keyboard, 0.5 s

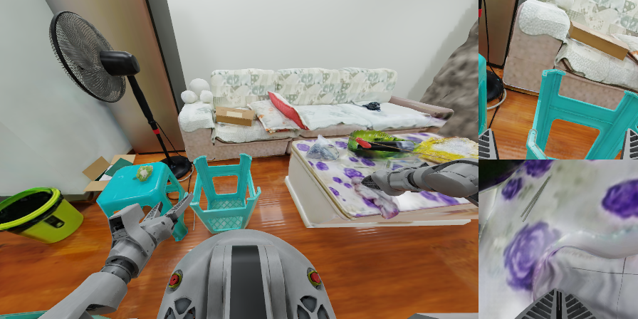R 607 487 438, 20 75 62, 50 47 -73, 1. L -239 431 301, 2 36 93, 95 -31 10, 119. Base. Camera 982, 0 62 79, 100 0 0

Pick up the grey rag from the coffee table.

R> a2 f5 s13 k1
